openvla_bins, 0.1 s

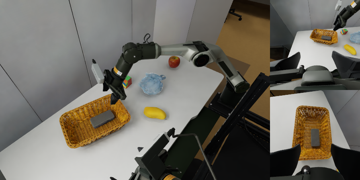R -117 26 719, -46 72 52, -51 -69 51, 74. L -20 200 453, -66 -2 75, 65 -51 56, 100. Camera 738, 1 -68 -73

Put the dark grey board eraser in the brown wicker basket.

done
